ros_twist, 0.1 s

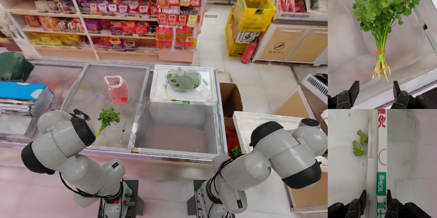R 143 -811 221, -30 -30 -91, -95 13 27, 37. L 385 550 169, 23 -13 -97, -50 -87 0, 61. Camera -151 -2 1255, 55 1 -83, 0 -100 -1

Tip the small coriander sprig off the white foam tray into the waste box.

right_twist: {linear: {x: 0.084, y: 0.104, z: -0.061}, angular: {x: -0.05, y: -0.21, z: 0.00}}
right_gripper: {position: 0.000}
left_twist: {linear: {x: 0.000, y: 0.000, z: 0.000}, angular: {x: 0.00, y: 0.00, z: 0.00}}
left_gripper: {position: 0.062}
